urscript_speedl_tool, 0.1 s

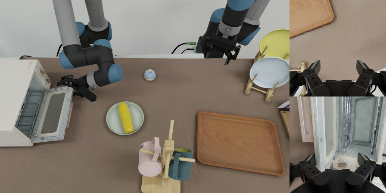R -368 811 568, -90 45 -1, -45 -90 -1, 85. L 320 653 628, 2 100 -1, -88 2 47, 75. Camera 918, 1 83 55, 100 -1 0

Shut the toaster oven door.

speedl(in_tool([0.000, 0.119, 0.011, 0.00, 0.00, 0.00]), a=5) # right
rq_move(1) # right
speedl(in_tool([0.190, 0.218, 0.093, 0.00, -0.01, -0.52]), a=5) # left
rq_move(30) # left
